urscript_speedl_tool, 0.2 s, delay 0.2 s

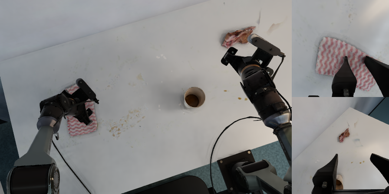R 301 802 316, 18 79 58, 87 14 -47, 93. L -218 990 210, 21 96 17, 65 0 -76, 45. Camera 1010, 0 97 25, 100 0 0

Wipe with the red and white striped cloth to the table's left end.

speedl(in_tool([0.024, -0.063, 0.116, -0.30, 0.02, 0.36]), a=5) # right
rq_move(24) # right
speedl(in_tool([-0.108, -0.071, -0.032, 0.02, 0.02, -0.12]), a=5) # left
rq_move(142) # left
